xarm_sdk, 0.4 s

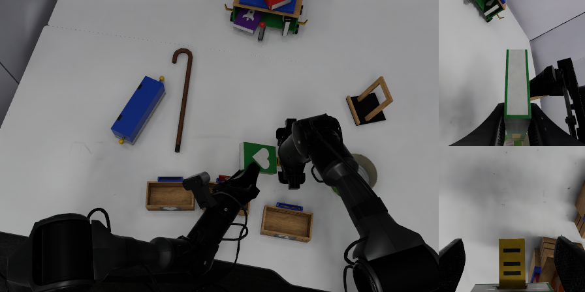R 357 -122 126, 13 10 -99, -97 -18 -15, 69. L 309 -49 161, 91 -36 -20, -2 -53 85, 18. Camera 30 -37 944, 38 7 -92, 19 -98 0
right.set_servo_cartesian([356.9, -122.5, 126.3, -171.4, 4.3, -78.7])
right.set_gripper_position(588)
left.set_servo_cartesian([309.2, -49.2, 161.4, 103.5, -29.4, 61.8])
left.set_gripper_position(153)

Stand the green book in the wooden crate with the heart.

right.set_servo_cartesian([355.0, -116.0, 123.9, -171.4, 6.9, -78.0])
left.set_servo_cartesian([309.2, -49.2, 161.3, 103.5, -29.3, 61.7])
left.set_gripper_position(0)
